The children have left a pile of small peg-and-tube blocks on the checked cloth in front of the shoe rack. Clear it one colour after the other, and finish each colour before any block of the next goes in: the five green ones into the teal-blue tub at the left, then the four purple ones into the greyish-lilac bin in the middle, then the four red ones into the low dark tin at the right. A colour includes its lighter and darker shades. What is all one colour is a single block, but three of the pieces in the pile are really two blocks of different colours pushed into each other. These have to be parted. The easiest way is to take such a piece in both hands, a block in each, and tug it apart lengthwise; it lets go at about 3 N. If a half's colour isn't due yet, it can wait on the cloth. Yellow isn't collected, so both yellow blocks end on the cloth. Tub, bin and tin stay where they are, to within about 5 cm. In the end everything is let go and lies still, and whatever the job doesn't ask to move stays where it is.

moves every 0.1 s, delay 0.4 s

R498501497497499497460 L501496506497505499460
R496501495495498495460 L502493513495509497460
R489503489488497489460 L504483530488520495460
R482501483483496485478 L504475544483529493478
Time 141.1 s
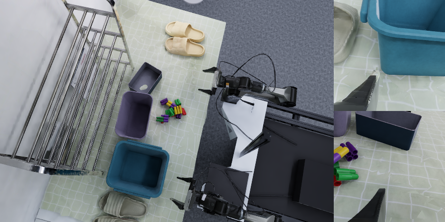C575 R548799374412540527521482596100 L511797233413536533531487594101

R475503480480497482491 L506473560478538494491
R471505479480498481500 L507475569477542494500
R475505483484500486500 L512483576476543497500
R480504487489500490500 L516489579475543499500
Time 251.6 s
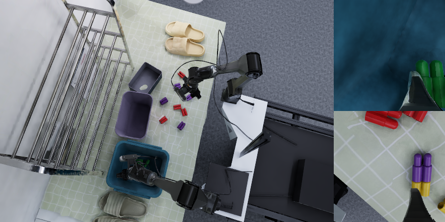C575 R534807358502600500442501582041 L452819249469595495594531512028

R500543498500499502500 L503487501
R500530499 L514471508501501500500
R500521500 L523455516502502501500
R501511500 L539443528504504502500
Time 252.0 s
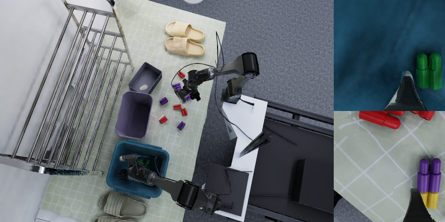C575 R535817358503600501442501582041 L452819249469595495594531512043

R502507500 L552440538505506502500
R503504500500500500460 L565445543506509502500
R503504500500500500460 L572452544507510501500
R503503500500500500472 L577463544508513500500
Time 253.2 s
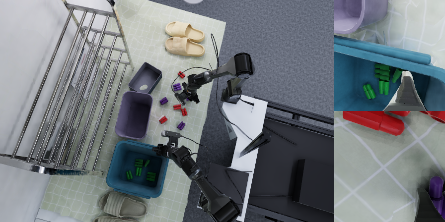C575 R534825358501600501442500581028 L500786280468592520592536485043

R500484501 L571528541512512489500
R499490501 L555523531509508490500
R498492501 L540516522507505492500
R497492501 L523508512504501495500
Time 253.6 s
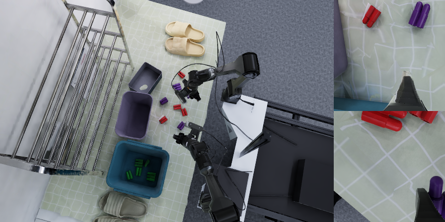C575 R534814357501600500441500581028 L525792295481591536589532468043

R497492501 L512503506502500497500
R498494501 L506502502
R499496501 L504501501
L504501501
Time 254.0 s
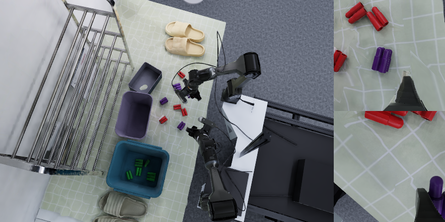C575 R535812357502600500441501581028 L541800305492589545588527461043

L504501501
L503501500
L502501500
hold
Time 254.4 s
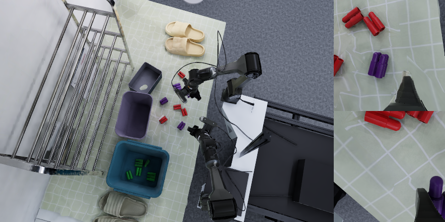C575 R534811357500600500442500581028 L543800306493588546588527461043

hold
hold
hold
R501501496497506499490 L496495506502499500507
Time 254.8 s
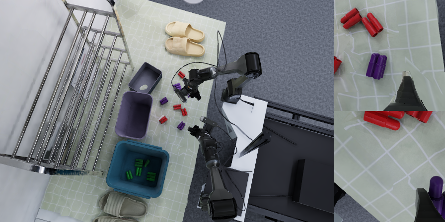C575 R534811358500600500442500581028 L543800306494588546589526462043

R502501493495512499490 L491490513504498500507
R504501485488527497490 L478475527510496500500
R505501477482540495490 L466461541515495501500
R503499471476551492490 L456450546519494502500
R502497468473556489490 L453447545519494503500
R498493469472558487490 L460457533516495503500
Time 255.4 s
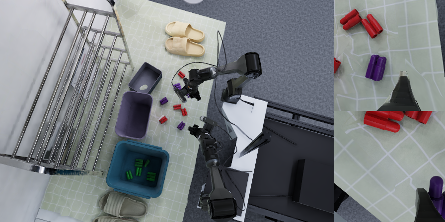C575 R534811357501600498447502585028 L543800307494588547589526463049

R495491470471558485490 L469467523512496503500
R490487473470558484490 L482480512507498503500
R486484475469557483490 L490488507503499502500
R481480479468556481490 L494492504
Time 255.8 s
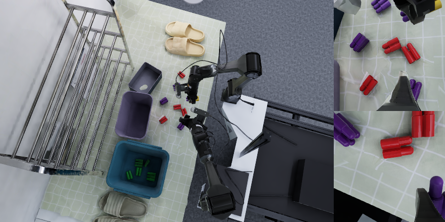C575 R534809348500597474499526597028 L531787321490578562592531475049

R478478483467555481490 L494493502
R476477489467552481490 L495493501
R476477494467548482490 L495493501
R480482498474537486490 L496495501
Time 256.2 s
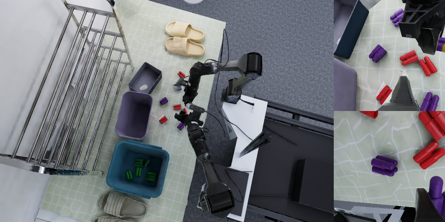C575 R530805340490585449560547565028 L526782325488574567592534480049

R485487500480527489490 L497497500
R492494501488516494490
R496499502494509496490
R499502502497504498490
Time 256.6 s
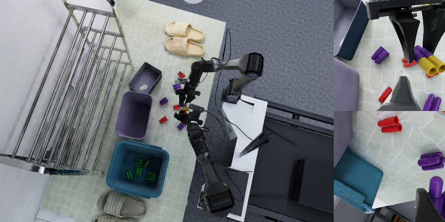C575 R523797336471568433590544506028 L525781326487573567592535481049

R499503502498503499490
R499503502499503499490
R500503501
R500503501
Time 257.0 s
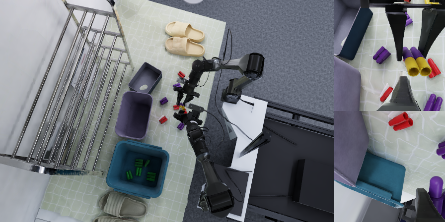C575 R520794336464562430592537486028 L525780326487573567592535481049

R500502501
hold
hold
hold
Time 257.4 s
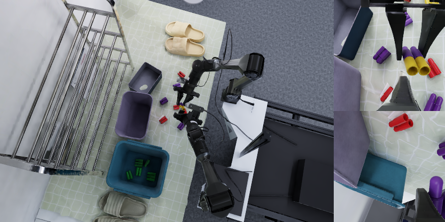C575 R520794336464562430592537485028 L525780326487573567592535481049

hold
L499504503
L498508506
L495515512
L493519517
L493517517
L494513514
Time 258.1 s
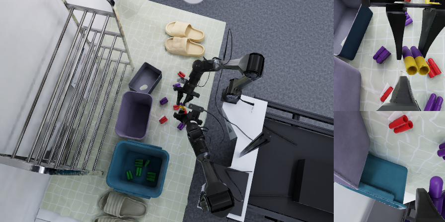C575 R520795337463562431592536483028 L524781326487573567592535480049

L497505509503499500500
L499500506503499500500
L500498504503499500460
L500499502502499499460
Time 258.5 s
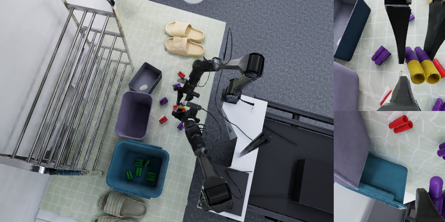C575 R520795337463562431592536483028 L523788330487574566591535479049

L500499501502499499465
L500500501501499499473
R498503503501501500490 L501497501502499500473
R497505506503502500490 L500494501502499500473
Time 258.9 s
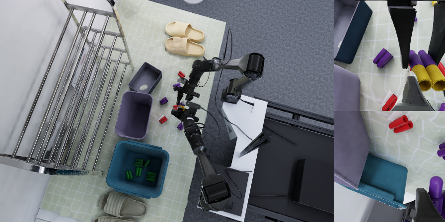C575 R520795337463562431592536483028 L522788331486573567591536479032

R495508509504503499490 L500490500
R494510511505504499490 L499486498502499501490
R495510512505504499490 L500483494
R495511512505503499490 L502479490
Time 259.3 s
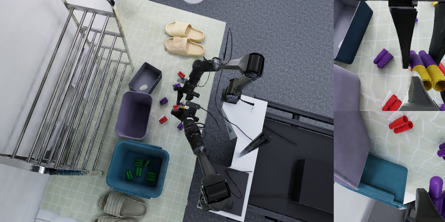C575 R520795337463562431592536483028 L522788331486573567591536480028

R496511511504502499490 L503477487
R496511511503502499490 L504477487
R498508506 L503485490
R501505502 L503495493
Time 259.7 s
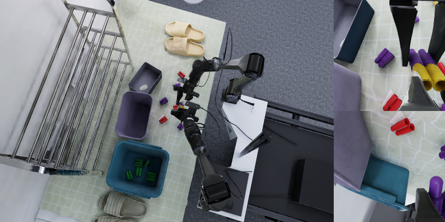C575 R519795337462562432591537482028 L521788331485573567591536481028

R501504501 L502500494
R501504500 L502501495
R501503500 L502501495
R501502500 L502501495
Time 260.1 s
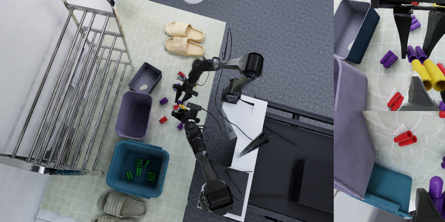C575 R518797340460565435591537480028 L522781329484570569591538483028

L501501496
L501501498
hold
hold
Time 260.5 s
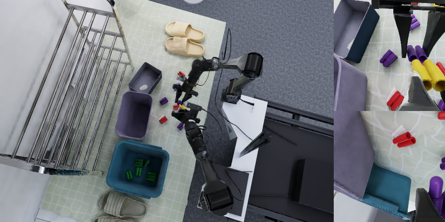C575 R518798341460565435591536481028 L522781328484571569591538482028

hold
hold
R495496500503497503490 L500506499496503503490
R489491501506494506490 L499513497492506506490
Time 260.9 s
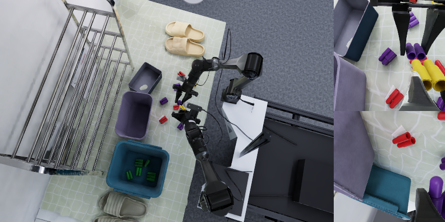C575 R518798341461565435591536481028 L522781327484571568591537482028

R474479500514486513490 L497529492482514513490
R460468499520479519490 L494543489473520520490
R448462495526473524490 L488553484465526525490
R441462493529470527490 L484556479460529527490
R437467487531468527490 L479554476457531527490
R435472484532467526490 L476551474456531526490
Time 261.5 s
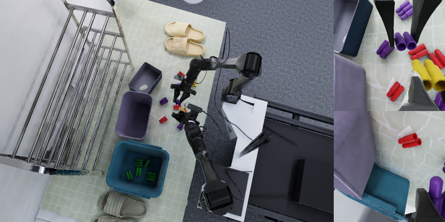C575 R513795341462568437590544492028 L521786325484578561587541471028

R434484479533467524490 L475545475458530523490
R434493477534467522490 L475540476459528521490
R438510476535467519490 L478531480465524517490
R440522476536467518490 L481524484469520515490
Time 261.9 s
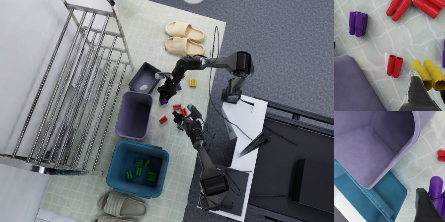C575 R494785339462576447570561537028 L516804317475592529559538429028

R448538479537466515490 L486515489478514510490
R453548481537466513490 L490509494485510507490
R461554484534467512490 L495505498492506503490
R467555486531468511490 L498502500495504502490
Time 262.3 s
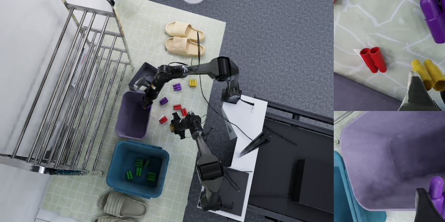C575 R472787333462584462534551579028 L509816309459591499529512405028

R475546489525473509490 L499502501497502501490
R480536490520476508490 L500502501497502501490
R485519491513483507490
R488506492508488507490
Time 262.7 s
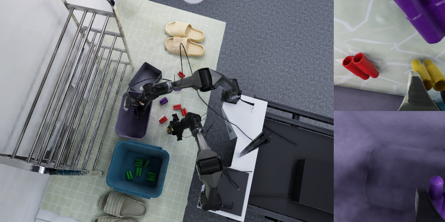C575 R459807328465592482496517598028 L506819307453588490519500402028

R490495492503494506490
R492490493500497506490
R493489493499498505490
R493489493499499505490
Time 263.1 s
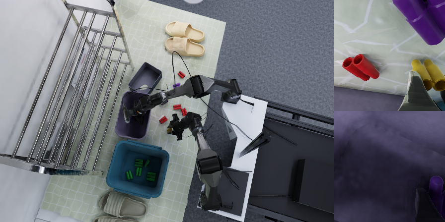C575 R456823326466594493471496596028 L506819307452587490518498402028

R495489493499499504490
R495489493499499504490
R496490494499499503490
R496491496
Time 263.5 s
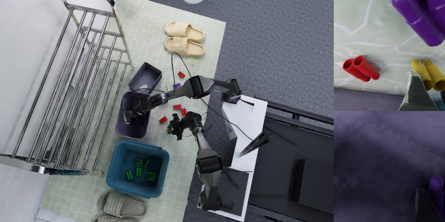C575 R455823326464593494468494594028 L506820307451587489517497402028

R497492498
R498494499
R499496499
hold
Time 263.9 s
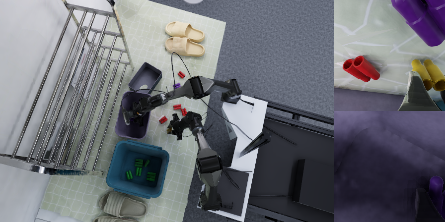C575 R454823325463593493467494594028 L506820307451587489517497402028

hold
hold
hold
R500501500 L500500500500500500516
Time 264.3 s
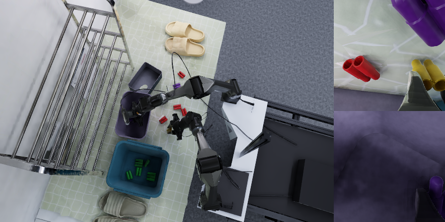C575 R454821325461592493467493594028 L506820307451587489517497402028

L500501500500500500516
R500502500500500500515 L500500500500500500514
R500502500500500500515
R500501500500500500513 L502492500
L504486500502499500500
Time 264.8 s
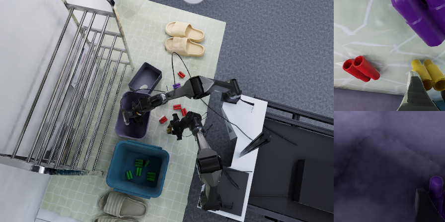C575 R453821325461592493467493594028 L506820307451587489517497402036

R502494501 L508473496509493498500
R504486501 L512461493516487496500
R508463499499499502500 L517456484527477491500
R513445498499498503500 L521457475535469488500
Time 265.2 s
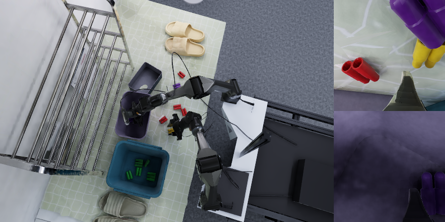C575 R453821325461592493467493594042 L506820307451587488517496402043

R526429494499495503500 L523462469541463484500
R536422491500492504500 L522464469544461483500
R557438488502487499500 L522467469544459480500
R573458486505484494500 L523470469544459479500
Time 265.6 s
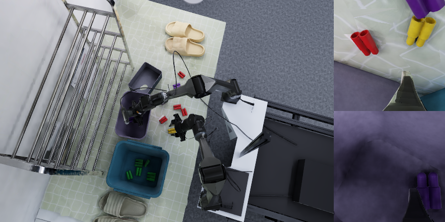C575 R454813325458591492466493594042 L510807304456590498530513406043

R588491488507482487500 L523473470544459477500
R595513489509481483500 L523476470544459475500
R597533491510481480500 L522480470544460473500
R595544492511482478500 L520482470545461472500
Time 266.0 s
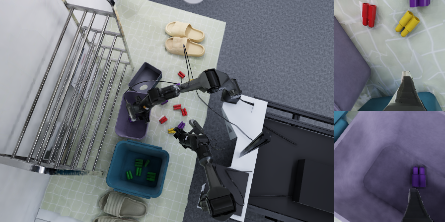C575 R468785321454588487455490589042 L518794292468591527573542446043

R588550494513482478500 L517486473543464472500
R582551495514482479500 L514488476541467472500
R563541498513485484500 L510492483532475478500
R546531501511488488500 L506494489525482483500
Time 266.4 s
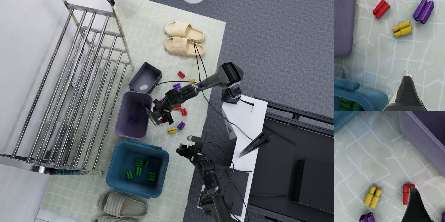C575 R498790317473596488436491576042 L526788280471579555594533502043

R526518504507493493500 L502495495515489490500
R514510506504497496500 L501496499509495495500
R507506506503499497500 L501496501505498498500
R506505506503500498500 L501496502504499499500
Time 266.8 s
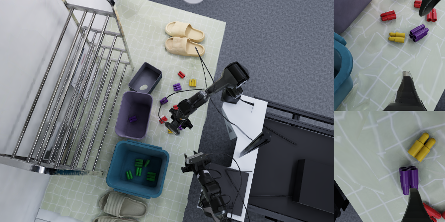C575 R518802314491599496423496564042 L530785273469564570593504536043

R505505506503500498500 L500497502503499499500
R505505506503500498500 L500497501503500500500
R504504505 L500498501
R503503503
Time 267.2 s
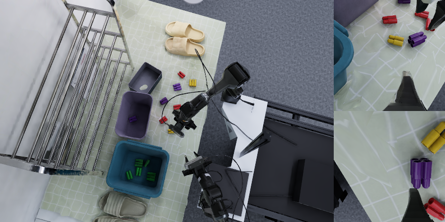C575 R522804314494600498420496560042 L530785272468560573591496542043

R502502502
hold
hold
hold
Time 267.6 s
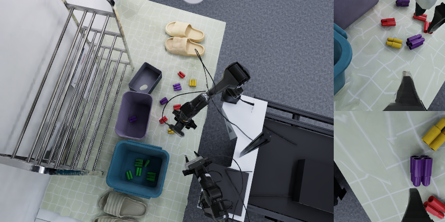C575 R522805314494600500420496560042 L530784273469559575591495542043

hold
R498508498500501497500
R495516497501502495500
R493531496503501492500
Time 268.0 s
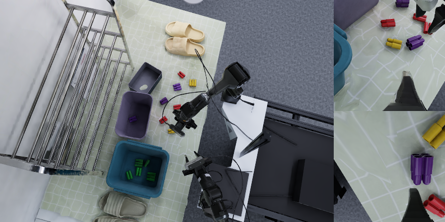C575 R523805315495600500420496560042 L530784273468558575591495542043

R490541495504501491500
R494543498504501491500
R497542500503501493500
R497530500500501497500
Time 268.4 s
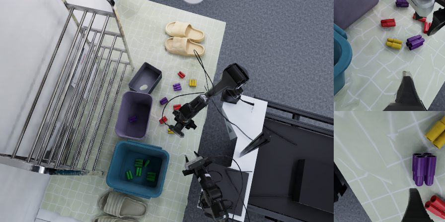C575 R523808315498600502420497560042 L530784273468558575591495542043

R497521500
R497511500
R497506499
R497504499499501500460
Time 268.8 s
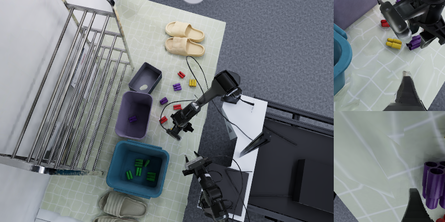C575 R523821315509599509420501560042 L530784273468558575591495542043

R497504499499501499460
R497504499499501499472
R497503499499501500473
R498495499499500501473
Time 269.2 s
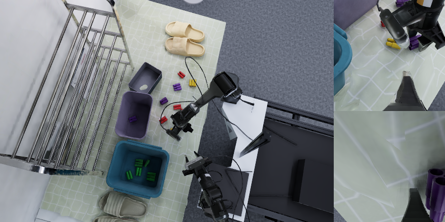C575 R523824315509599509420502560035 L530784273468558575591495542043

R499487500500498501490
R499470499498498504490
R498454498496499507490
R498451498495499509490
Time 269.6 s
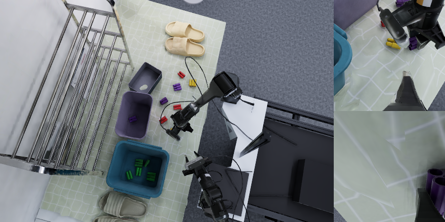C575 R523825315509599509420502560028 L530784273468558575591495542043

R498457498494499509490
R499473499496500506490
R500484500498499504490
R501491500
